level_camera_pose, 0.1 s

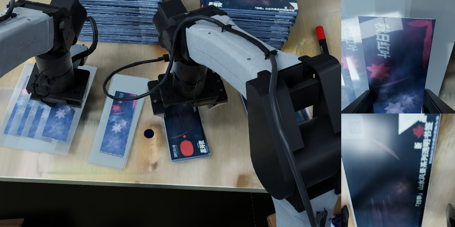R 63 678 365, 2 100 1, 98 -3 20, 94. L -183 683 371, -9 100 0, 99 9 -13, 47. Camera 714, 4 89 46, 100 -5 0
R516670341502600501598497520094 L454671343491600500599509487047

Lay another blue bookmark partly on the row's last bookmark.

R514672341501600500598499520095 L453673342489599499598511486041
